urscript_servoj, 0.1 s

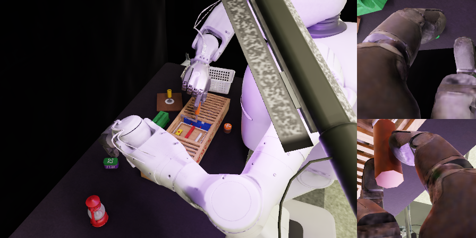R joints 133 -17 -58 109 -94 -24 15, 333 -4 173, 2 8 -100, -22 -97 -8, 14, tips -44 -83 196, -43 -105 196, -26 -77 96, -5 -81 91, 14 -87 80. L joints 40 -59 50 95 -102 24 -10, 498 258 142, 6 -34 -94, 98 18 0, 16, tips -40 83 194, -39 105 192, -22 72 103, -2 75 100, 16 82 88. Camera 82 756 804, 30 -69 -66, -91 -40 1
servoj([2.3230, -0.2945, -1.0192, 1.8987, -1.6474, -0.4267, 0.2659]) # right
rq_move(216) # right
set_thumb([-0.044, -0.083, 0.196]) # right
set_index([-0.043, -0.105, 0.196]) # right
set_middle([-0.026, -0.077, 0.096]) # right
set_ring([-0.005, -0.081, 0.091]) # right
set_little([0.014, -0.087, 0.080]) # right
servoj([0.6947, -1.0374, 0.8713, 1.6654, -1.7849, 0.4250, -0.1814]) # left
rq_move(211) # left
set_thumb([-0.040, 0.083, 0.194]) # left
set_index([-0.039, 0.105, 0.192]) # left
set_middle([-0.022, 0.072, 0.103]) # left
set_ring([-0.002, 0.075, 0.100]) # left
set_little([0.016, 0.082, 0.088]) # left

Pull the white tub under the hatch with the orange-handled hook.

servoj([2.2882, -0.2576, -0.9945, 1.8521, -1.4564, -0.3734, 0.0705]) # right
rq_move(255) # right
rq_move(205) # left
set_thumb([-0.040, 0.083, 0.193]) # left
